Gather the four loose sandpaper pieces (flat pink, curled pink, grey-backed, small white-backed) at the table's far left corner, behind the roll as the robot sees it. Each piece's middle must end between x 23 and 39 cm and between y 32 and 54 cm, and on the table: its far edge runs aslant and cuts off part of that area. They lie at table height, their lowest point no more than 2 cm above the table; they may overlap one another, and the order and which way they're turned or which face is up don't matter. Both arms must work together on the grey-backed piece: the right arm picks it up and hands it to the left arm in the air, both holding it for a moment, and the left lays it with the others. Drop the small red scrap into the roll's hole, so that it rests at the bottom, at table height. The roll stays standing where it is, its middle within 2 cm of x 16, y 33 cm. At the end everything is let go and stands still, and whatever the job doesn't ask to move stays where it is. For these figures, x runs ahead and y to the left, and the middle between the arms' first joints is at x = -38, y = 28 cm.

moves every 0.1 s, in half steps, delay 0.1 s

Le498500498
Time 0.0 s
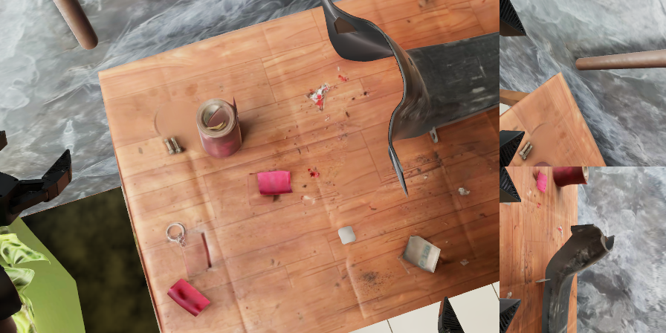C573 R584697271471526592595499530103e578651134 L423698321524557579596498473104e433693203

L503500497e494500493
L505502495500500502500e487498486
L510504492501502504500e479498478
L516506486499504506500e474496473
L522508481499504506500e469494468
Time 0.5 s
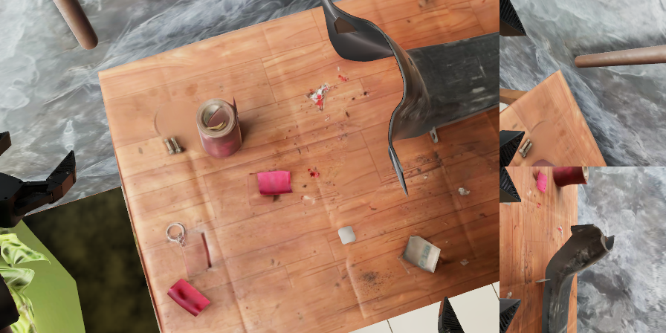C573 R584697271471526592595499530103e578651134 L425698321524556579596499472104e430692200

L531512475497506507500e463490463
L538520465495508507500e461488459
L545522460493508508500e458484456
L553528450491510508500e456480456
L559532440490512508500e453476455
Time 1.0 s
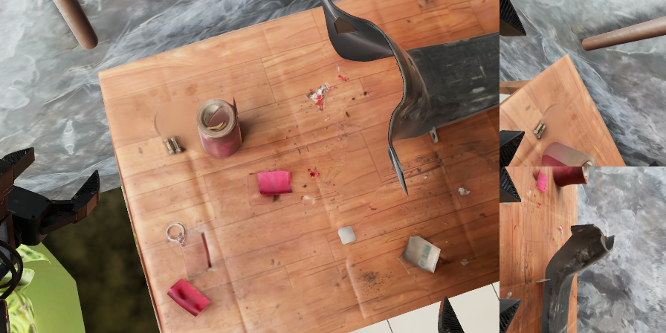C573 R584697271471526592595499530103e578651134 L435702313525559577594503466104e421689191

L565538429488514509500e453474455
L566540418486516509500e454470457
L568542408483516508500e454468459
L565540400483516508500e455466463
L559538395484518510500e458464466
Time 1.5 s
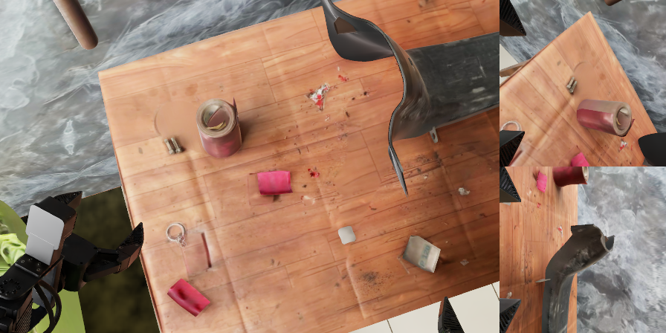C573 R584697271471526592595499530103e578651134 L451709297530568567590504456104e411683182

L556538390482520510500e461464472
L552532389481518508500e464466477
L542524393483516508500e467468478
L534520401485516507500e472470482
L528516412487516507500e476474485
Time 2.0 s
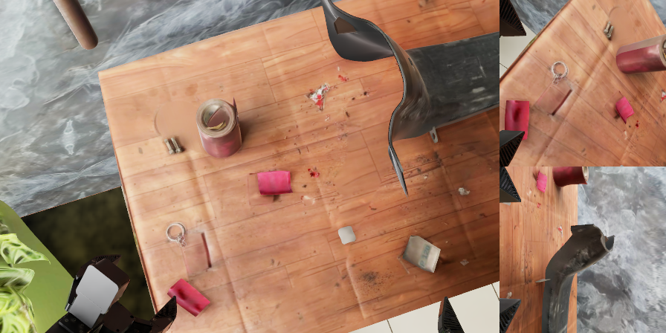C573 R584697271471526592595499530103e578651134 L466718267535579550581501442104e401675175

L521512426489512506500e481478490
L513506446493510504500e486484493
L507504468497506503500e491488494
L503502485e496494499
L501502496
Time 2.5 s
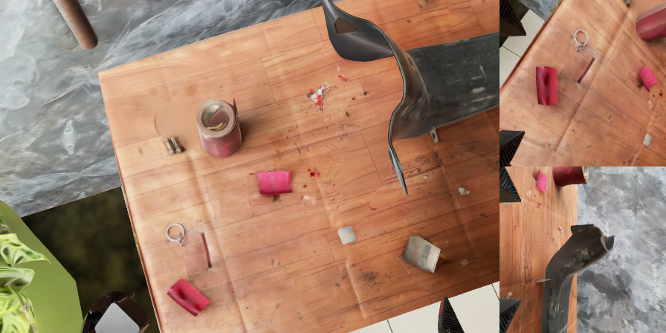C573 R584697271471526592595499530103e578651134 L470720254535584542576500435104e398671173

hold
hold
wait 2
L505502505495500503500
L511504512490500508500
L521496542488496513489e478514666
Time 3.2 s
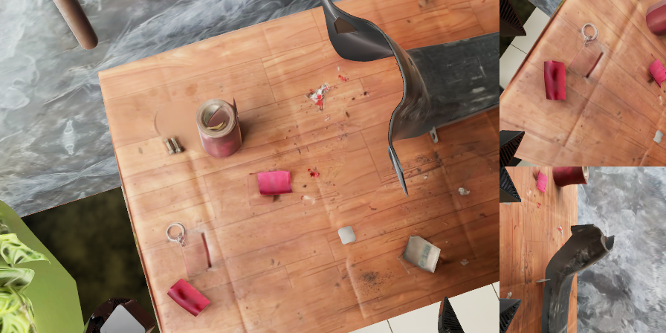C573 R584697271471526592595499530103e578651134 L470721251534586538576499434104e399673175

L517506543480498521489e454476704
L511516543471498529484e463460721
L497524546469496535489e490456711
L492526547478498533490e507462658
L497520544489500523494e514472603
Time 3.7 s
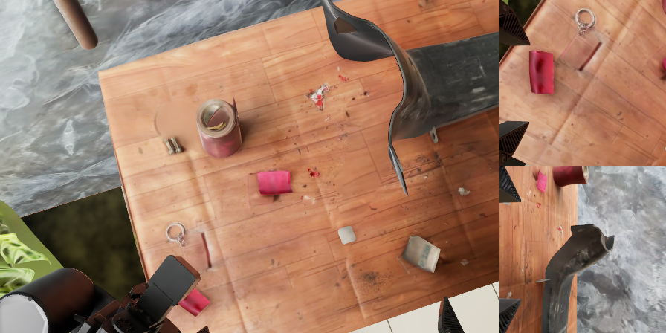C573 R584697271471526592595499530103e578651134 L477724257521595521578497437087e396672213

L507510531494500509500
L508504519497500505500
L508506510
L508510507e491478522
L507512505e484472522
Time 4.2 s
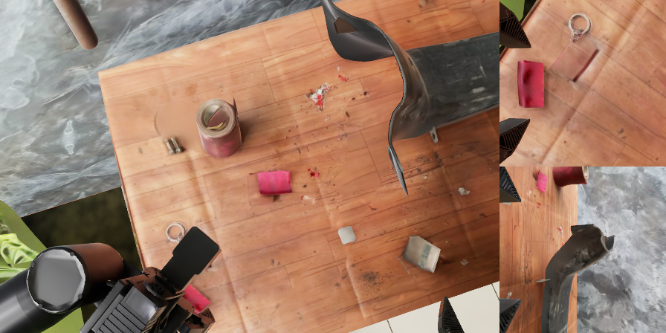C573 R584697271471526592595499530103e578651134 L478728261513598516578499437083e399669226

L496508511
L502508508
L501506504
Le494488509
Le494486509
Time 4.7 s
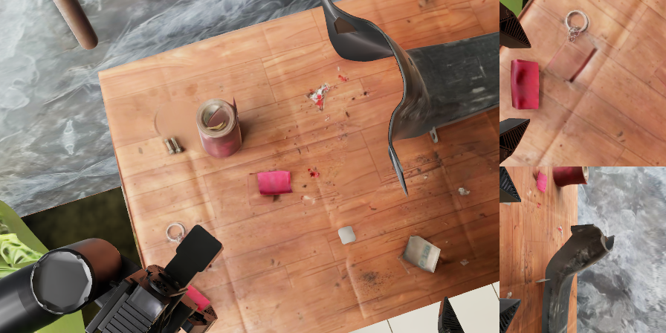C573 R584697271471526592595499530103e578651134 L479730262513598516578500437083e398666229

L499496504
hold
hold
hold
L505512503502498500500
L508526507500496500500
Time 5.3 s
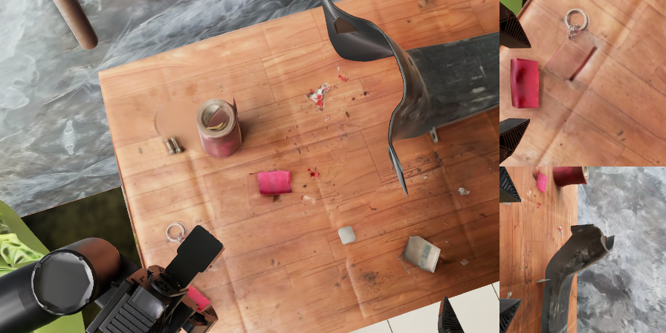C573 R584697271471526592595499530103e578651134 L479730263513598516578500437083e397665230

L506520501
L504516501e496490509
L504518501e494488509
L497514505
L499510504
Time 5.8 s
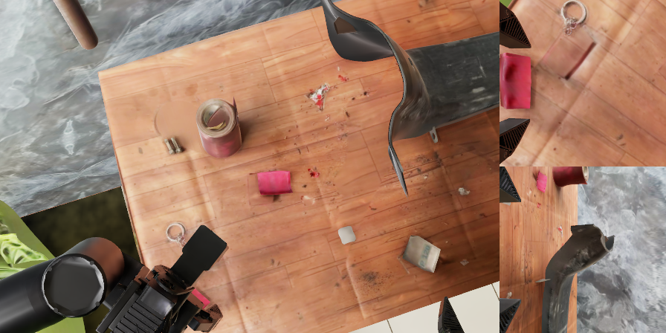C573 R584697271471526592595499530103e578651134 L480735263513598516579500438083e398665231

L500506502500498500460
L500502500500500500460
L502500500500500500460
L502502498500500500460
L502502498500500500460
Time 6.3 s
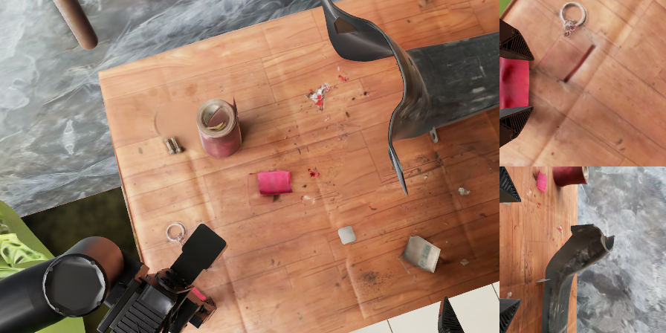C573 R584697271471526592595499530103e578651134 L480736264512598517579501439056e398665231

L502502498500500500460
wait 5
L502488498
L502474498
L501478504e491480514
L497490507e492482510
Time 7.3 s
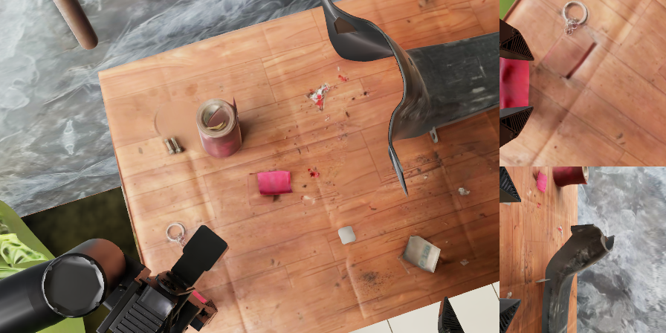C573 R584697271471526592595499530103e578651134 L480734263513598516579500439056e398664231

L495496507
L497496505
L499498504
L499498504
L499498504
L499498504
L499498504
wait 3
L499476504500500500507
L500450508
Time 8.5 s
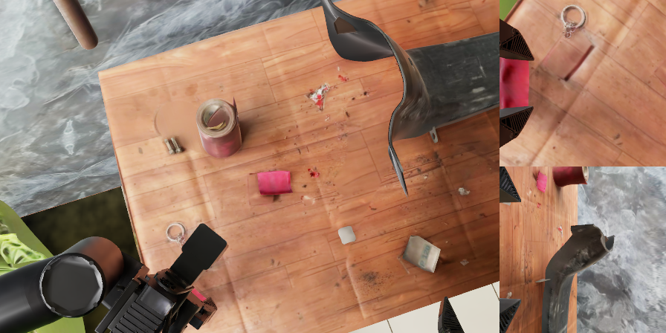C573 R584697271471526592595499530103e578651134 L480732263512598516579500439056e397662233

L501452541504498499500
L500466567505494497500e500464537
L501474571503494497500e502462538
L496482575504494501500
L500490576506494499500
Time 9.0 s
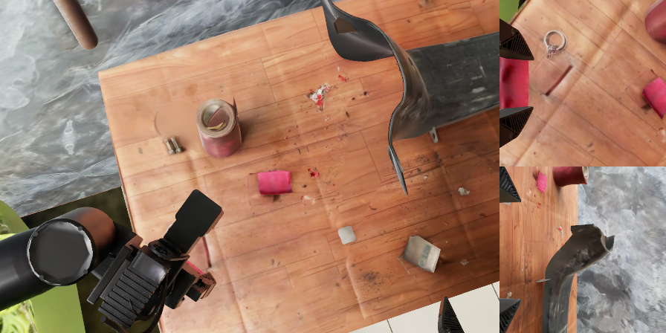C573 R584697271471526592595499530103e578651134 L480724275513598518582500442057e397656240

L503494573503494497500
L502494549
L503494551504496499500
L501496561504496499500e514484526
L499494574504494499500e518482529
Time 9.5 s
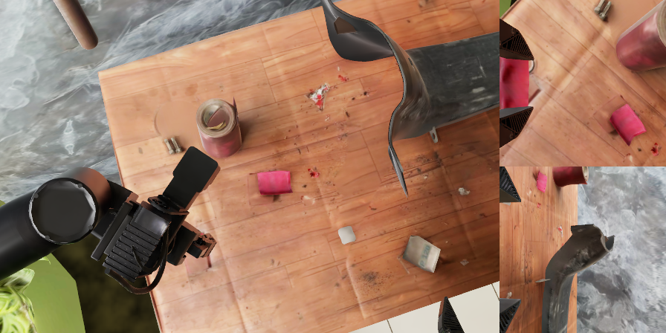C573 R584697271471526592595499530103e578651134 L479723291513597521584500446057e401654245

L498494549
L497496546503496497500
L490496559503494497500
L485494573504492499500
L494494546
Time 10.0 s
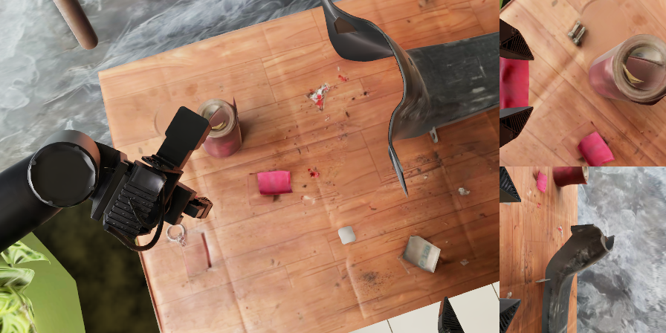C573 R584697271471526592595499530103e578651134 L477722306513596525587501451057e404651250

L491496543502496498500
L481498555502496498500
L474496569504492499500
L487494546
L484496540502496498500
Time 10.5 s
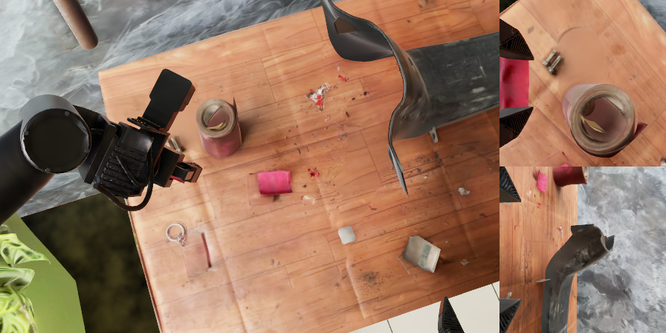C573 R584697271471526592595499530103e578651134 L472722319512595527589501455057e407648253

L472498551503496497500
L462496563504494499500
L480496539
L480496539502496498500
L472500549502494498500
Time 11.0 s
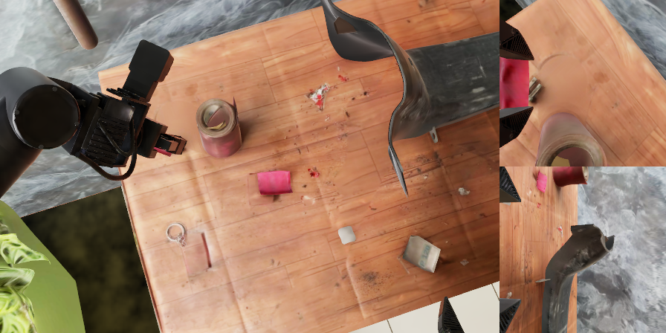C573 R584697271471526592595499530103e578651134 L465722332513595530591501459057e408645256

L457500558504492499500
L477500536
L477500536502496500500
L472500549502496500500
L460498562504494499500
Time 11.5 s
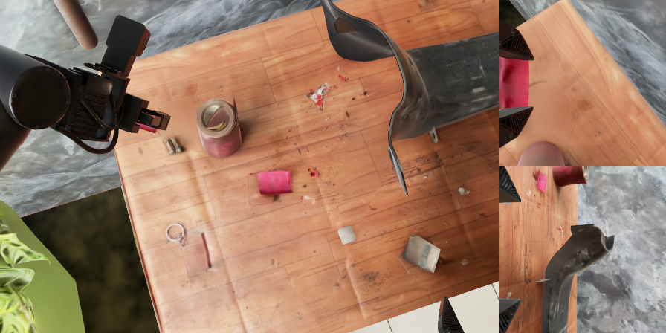C573 R584697271471526592595499530103e578651134 L456723343513594532593500463057e411642259

L480496539
L481510537502496500500
L478524548502496498500
L470528551502494500500
L487534535
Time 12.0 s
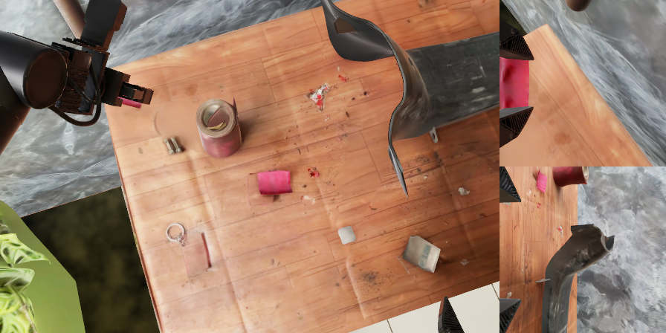C573 R584697271471526592595499530103e578651134 L448725356513593535594500467057e417639263

L503542522
L508540510
L507534503
L506520501498500500519
L505510497498500500519
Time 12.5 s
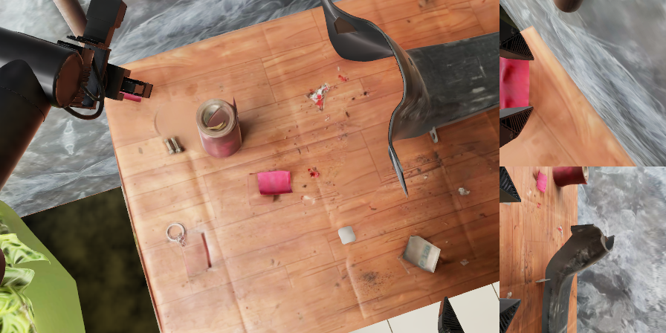C573 R584697271471526592595499530103e578651134 L447733361512593536595500468058e425640266

L506502499500500500515
L506500499500500500506
hold
hold
hold
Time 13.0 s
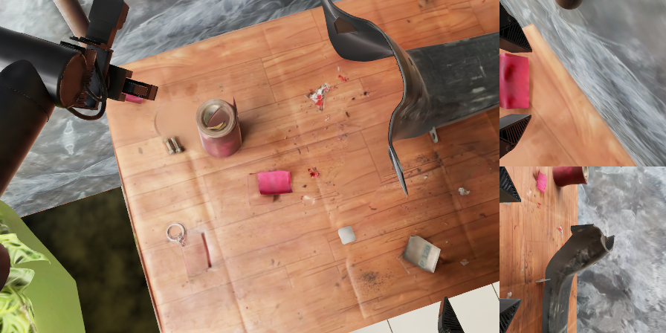C573 R584697271471526592595499530103e578651134 L447734361512593536595500468075e426640266

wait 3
L500484498
L499468496
L496442499
L493424497
L495446503
L493478506
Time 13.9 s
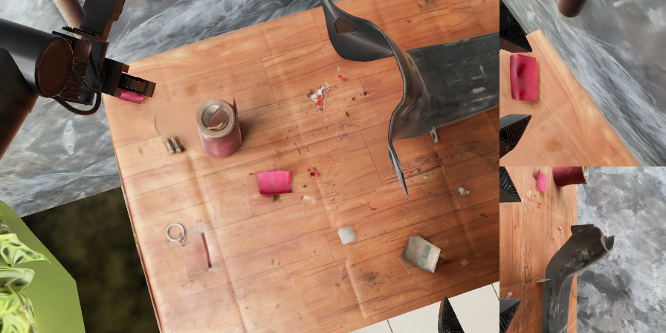C573 R584697271471526592595499530103e578651134 L448724359512593535595500468075e421637265

L496498501
hold
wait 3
L512500479502506500500
L528500457502512498500
L535504441502514498500
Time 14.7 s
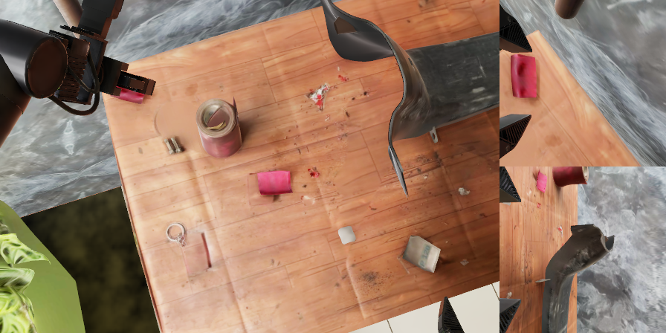C573 R584697271471526592595499530103e578651134 L448721358512592536594500467075e418637264

L536504439502514498500
L540504436502516498500
L522502459502510498500
L524502458502508498495
L532500450503510497495
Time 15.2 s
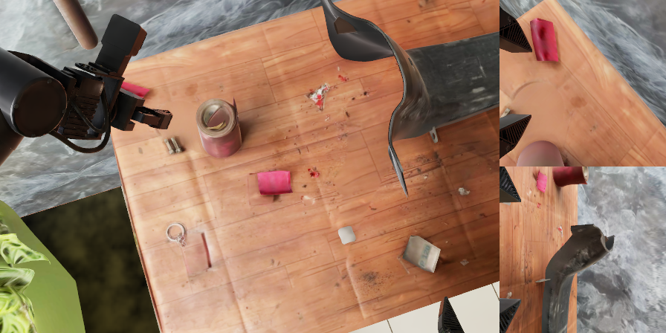C573 R584697271471526592595499530103e578651134 L458722343519592535589499455074e407641257

L544502439503516497500
L526502458502510498500
L526500460502510498500e488520482
L535498452502512498500e487522478
L546502437501516496500
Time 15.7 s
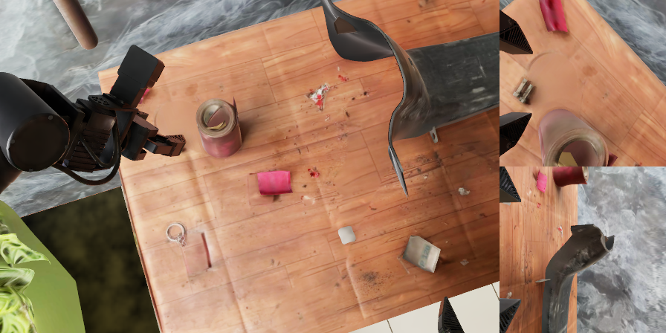C573 R584697271471526592595499530103e578651134 L465721333523590536585499447071e402644252

L527504455502510498500
L530502461502510498495
L544498456502512498495
L554498447503514497500
L537502463502510498500
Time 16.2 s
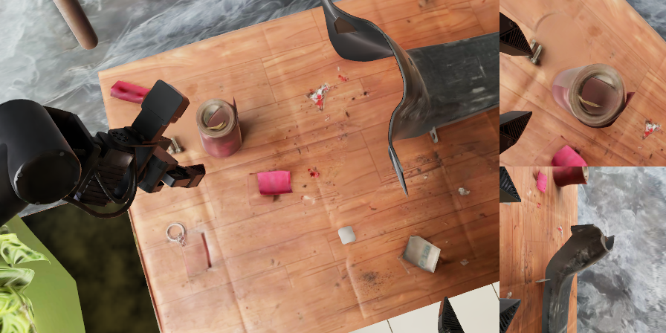C573 R584697271471526592595499530103e578651134 L476721320529589534578498438067e400647248

L540504465500512498500
L551500462502514498500
L566500453503518497500
L546502468502512498500
L549500473502510498494e519522504
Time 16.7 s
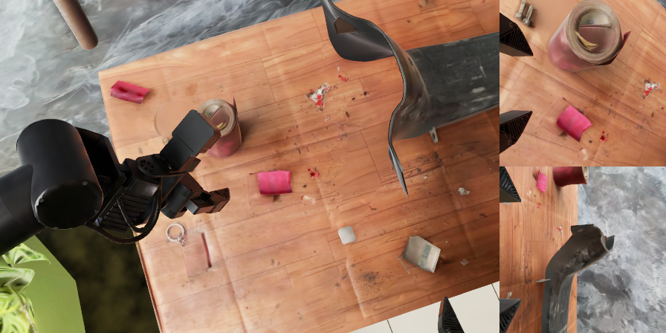C573 R584697271471526592595499530103e578651134 L488721310535588532570498428066e402650248

L560498473502512498494e528524508
L576498463501516496500
L550498477502512498500
L552500477502512498500
L562500476503514497500
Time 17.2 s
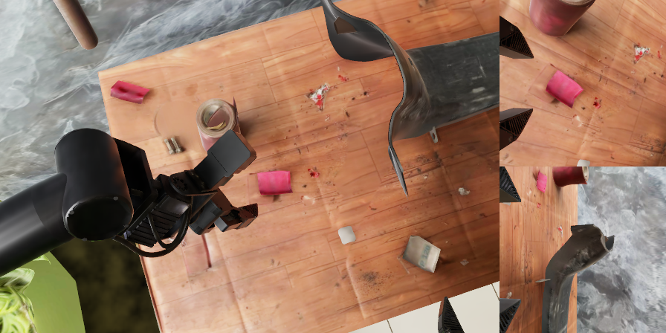C573 R584697271471526592595499530103e578651134 L501721304540587529562498422061e407654250

L575500470503516495500
L553498478501512496500
L553498478502512498495
L563498478502512498495
L576498472502516498500
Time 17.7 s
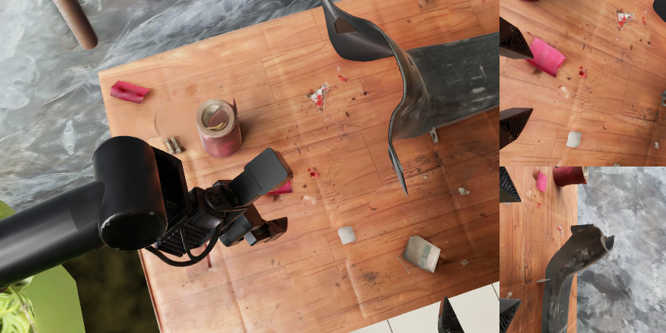C573 R584697271471526592595499530103e578651134 L514721299544586527554499416060e414656253

L552498483502510498500
L551496481502510498500e536514507
L561498479502514498500
L577498469501516496500
L551500479502510498500
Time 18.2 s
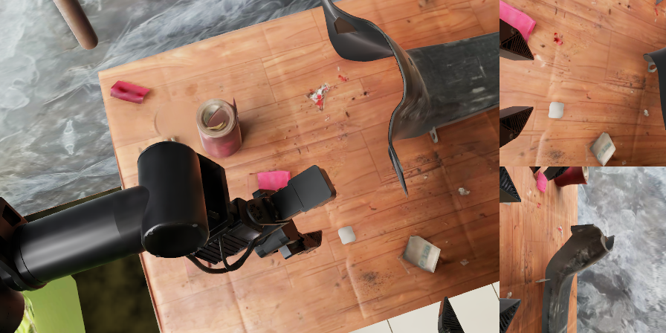C573 R584697271471526592595499530103e578651134 L530721293549584523543499410057e425659257

L546504484502510498495
L547510488502510498495
L548510484502510498500
L538508488502508498500
L531508491502506498500
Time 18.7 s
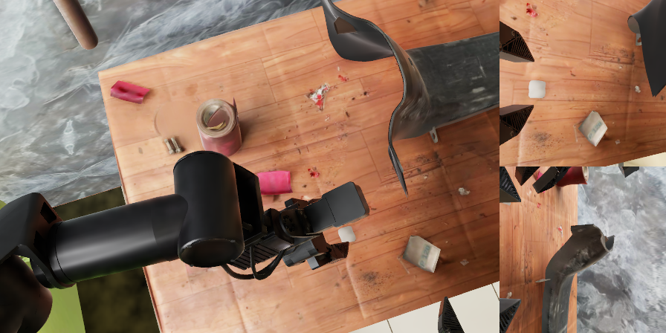C573 R584697271471526592595499530103e578651134 L542723289552583520536500407053e432660258

L519504494
L513508495
L512512497
L511514496
L511512496
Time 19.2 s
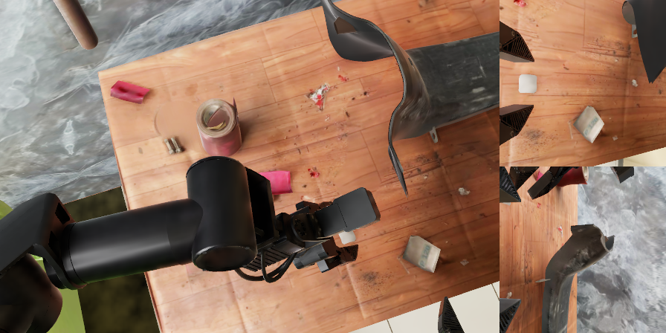C573 R584697271471526592595499530103e578651134 L545725289553583520534501406052e435660259

L510512498
L510512498
L507510496
L505504495
L503502497
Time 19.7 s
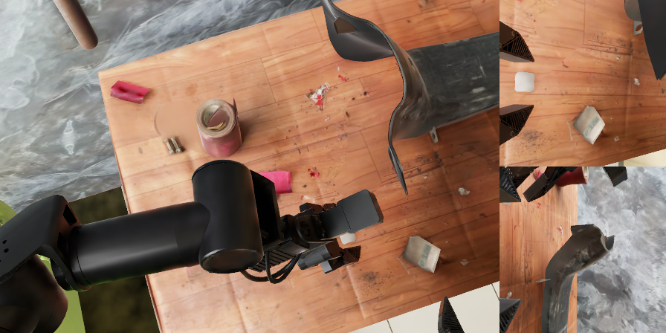C573 R584697271471526592595499530103e578651134 L547727289553583520534500406052e437661258

L503500497
L503500497
L503500497
L503500497
L503500497
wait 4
L507512505
L511524512
L508520507
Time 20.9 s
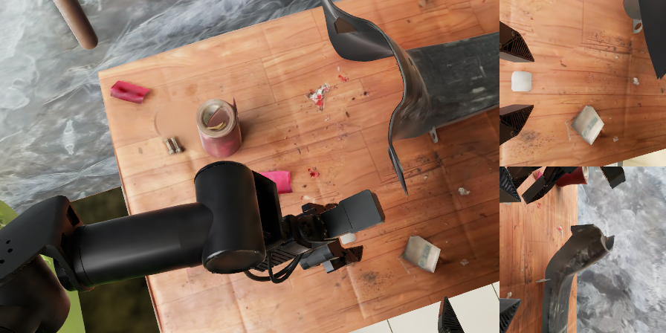C573 R584697271471526592595499530103e578651134 L548729289553582519534500406052e438661258

L505516503
L507518503
L504518501
L502512500
L502504500500502500460
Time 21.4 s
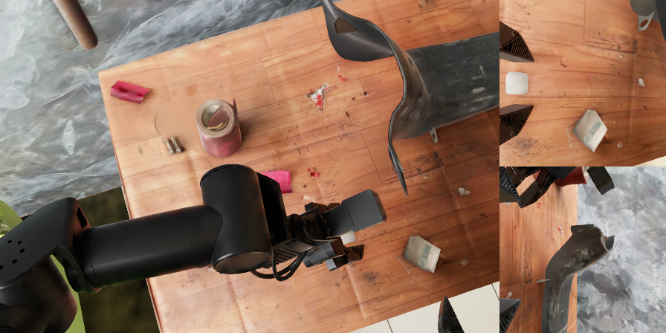C573 R584697271471526592595499530103e578651134 L550733290553583519534500406052e440662258

L500502500500502500460
L498500500500500502460
L496504499498500502473
L498502498498500502473
L496502501500500502473
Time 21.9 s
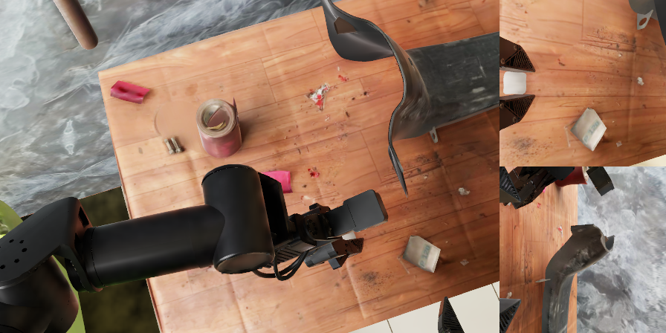C573 R584697271471526592595499530103e578651134 L550733290553582519533500406028e440662258

L496504499
L496504499
L496504501
L496504501
L496488499
L496474499
L499478504
L498488509
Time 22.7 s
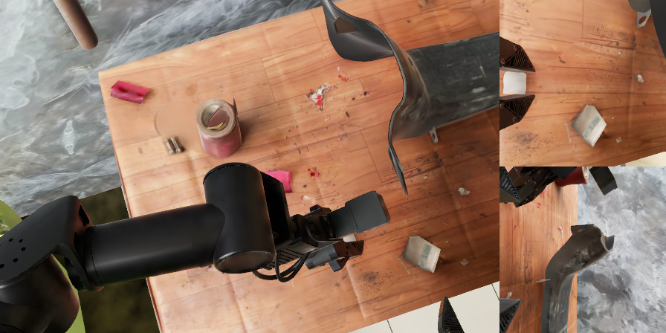C573 R584697271471526592595499530103e578651134 L550731289553583518533500406028e440662259

L497498505
L497498505
L497498505
L497498503
L497498503
L497498503
L497498503
L497498503
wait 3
L498476502500500500507
L495454503
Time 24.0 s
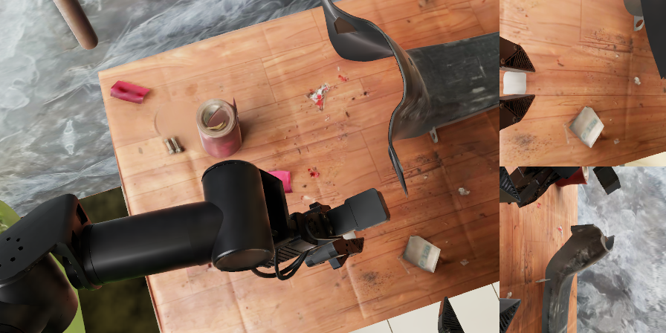C573 R584697271471526592595499530103e578651134 L550730290552583519533500406028e439661259

L471436518500488498500
L444434526500476500500
L435450530500474500500
L438466524500476498500
L436476524498476500500
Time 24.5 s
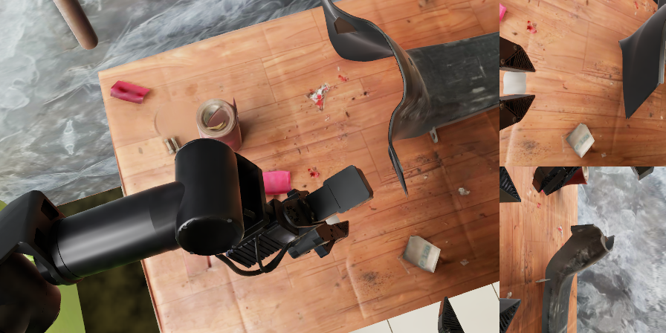C573 R584697271471526592595499530103e578651134 L539715295549583526547501412028e433660258

L462488512498486500500
L464486514500486500500
L450478517498480500500e463492491
L438474526498476498500e455490491
L459484519500486500500
